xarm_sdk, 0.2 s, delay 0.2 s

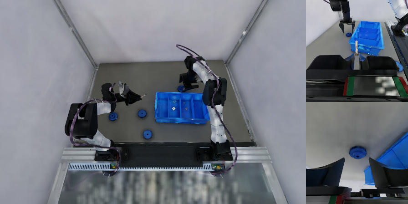R 480 -174 39, 3 1 -100, -98 -17 -3, 83. L 326 138 142, 18 -98 -6, -98 -18 0, 12. Camera -103 19 855, 48 4 -87, 0 -100 -4
right.set_servo_cartesian([479.7, -173.7, 38.8, -178.0, 0.4, -80.0])
right.set_gripper_position(838)
left.set_servo_cartesian([326.3, 137.6, 142.1, -177.1, -86.3, -82.3])
left.set_gripper_position(117)

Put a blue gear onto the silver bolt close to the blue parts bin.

right.set_servo_cartesian([478.4, -174.7, 18.9, -179.8, 0.3, -79.9])
right.set_gripper_position(850)
left.set_gripper_position(0)
